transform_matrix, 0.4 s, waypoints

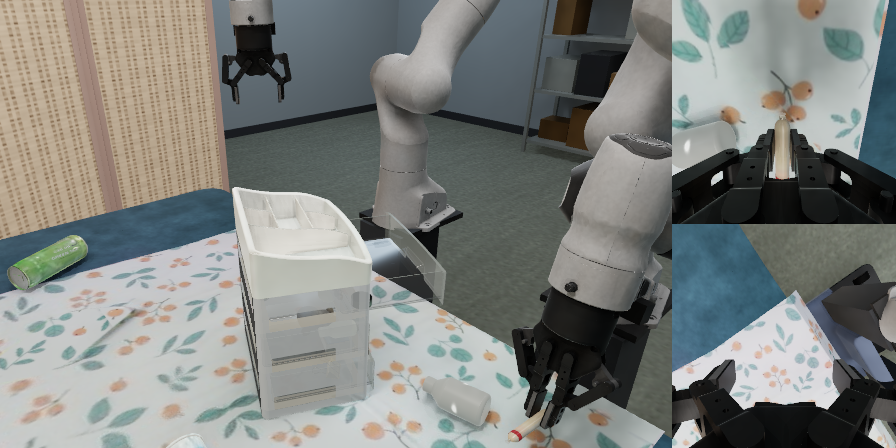R 271 -441 306, -1 2 -100, -82 57 2, 85. L 377 339 63, 24 -3 -97, 7 100 -2, 14. Camera 876 536 527, -59 -69 -42, -76 65 0
right matrix: -0.572 -0.820 -0.012 0.271 -0.820 0.572 0.020 -0.441 -0.009 0.021 -1.000 0.306; gripper: 0.085
left matrix: -0.968 0.071 0.241 0.377 0.065 0.997 -0.032 0.339 -0.243 -0.016 -0.970 0.063; gripper: 0.014

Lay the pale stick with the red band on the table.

right matrix: -0.572 -0.820 -0.012 0.270 -0.820 0.572 0.020 -0.441 -0.009 0.021 -1.000 0.306
left matrix: -0.976 0.072 0.206 0.365 0.069 0.997 -0.020 0.344 -0.207 -0.005 -0.978 0.023; gripper: 0.000
